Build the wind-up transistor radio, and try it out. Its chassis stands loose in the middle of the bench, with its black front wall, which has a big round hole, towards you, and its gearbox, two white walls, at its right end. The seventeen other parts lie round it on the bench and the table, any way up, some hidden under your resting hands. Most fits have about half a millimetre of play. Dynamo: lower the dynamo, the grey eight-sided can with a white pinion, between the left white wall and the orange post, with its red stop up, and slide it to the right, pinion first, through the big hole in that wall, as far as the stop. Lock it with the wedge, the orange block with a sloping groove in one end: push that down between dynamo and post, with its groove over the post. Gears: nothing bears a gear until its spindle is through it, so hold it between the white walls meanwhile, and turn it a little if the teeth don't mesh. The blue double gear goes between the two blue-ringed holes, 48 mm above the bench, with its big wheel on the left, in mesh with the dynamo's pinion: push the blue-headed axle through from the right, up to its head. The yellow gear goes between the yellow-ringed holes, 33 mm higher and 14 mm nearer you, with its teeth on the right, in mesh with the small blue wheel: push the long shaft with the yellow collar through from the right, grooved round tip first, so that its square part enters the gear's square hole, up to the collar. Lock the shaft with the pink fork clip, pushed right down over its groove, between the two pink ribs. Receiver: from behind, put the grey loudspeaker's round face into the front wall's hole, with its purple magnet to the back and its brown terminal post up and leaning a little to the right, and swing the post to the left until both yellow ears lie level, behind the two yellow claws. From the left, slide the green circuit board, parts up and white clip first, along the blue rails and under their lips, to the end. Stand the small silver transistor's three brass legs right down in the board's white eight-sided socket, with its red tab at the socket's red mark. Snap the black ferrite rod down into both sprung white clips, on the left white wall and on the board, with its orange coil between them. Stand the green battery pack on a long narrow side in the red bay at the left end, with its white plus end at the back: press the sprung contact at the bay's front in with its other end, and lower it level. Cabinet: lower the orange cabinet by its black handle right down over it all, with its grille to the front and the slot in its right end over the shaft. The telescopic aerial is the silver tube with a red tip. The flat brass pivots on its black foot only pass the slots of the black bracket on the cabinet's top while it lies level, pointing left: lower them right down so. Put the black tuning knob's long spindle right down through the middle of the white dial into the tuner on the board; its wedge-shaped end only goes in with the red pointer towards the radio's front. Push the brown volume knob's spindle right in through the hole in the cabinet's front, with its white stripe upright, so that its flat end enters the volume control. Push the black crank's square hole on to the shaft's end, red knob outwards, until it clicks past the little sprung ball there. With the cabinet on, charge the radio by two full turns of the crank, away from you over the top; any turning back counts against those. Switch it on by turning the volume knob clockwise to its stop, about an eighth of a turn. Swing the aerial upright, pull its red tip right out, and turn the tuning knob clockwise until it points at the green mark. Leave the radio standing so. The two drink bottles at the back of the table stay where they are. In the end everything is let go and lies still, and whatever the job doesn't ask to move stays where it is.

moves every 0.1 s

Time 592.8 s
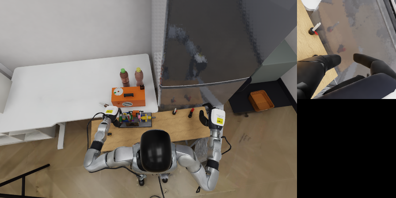C562 R584725348462552576533430564024e572718249 L449765348536593508497493600072e430712271

L500471503502499500505
L497473503502498499500
L495475505502498498500
L490477507503497496500
L486480508503497496500
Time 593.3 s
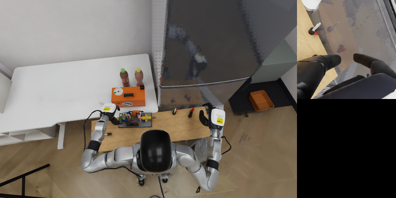C562 R584725348462552576533430564024e572718249 L447756349538592510494491599073e428708270

L480479512503496495500
L475478516503495494500
L474476520504495493500
L475476522504496492500
L480476524504496491500
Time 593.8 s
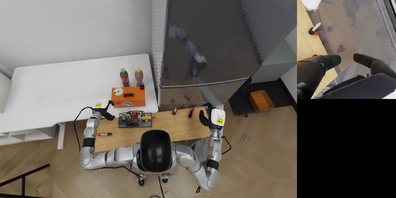C562 R584725348462552576533430564024e572718249 L439749355544588515489488599073e427707273

L483477524503496490500
L497474532503497486500
L508470540504498482500
L520476536503500483500
L525484527501501486500
